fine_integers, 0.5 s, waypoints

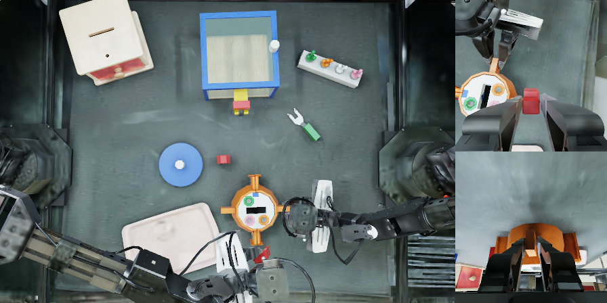R -93 -144 45, 6 65 -76, -100 9 0, 12. L -179 -71 163, 9 -59 -80, -98 -19 3, 18. Camera 0 -2 870, 5 0 -100, 1 -100 0
-9303,-14375,4513,-17130,18828,6344,1227,-17903,-7104,16279,20421,-16697,6470,1834

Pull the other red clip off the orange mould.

-9373,-14469,4445,-17152,18840,6450,0,-23640,-5575,7924,22328,-15077,7087,0
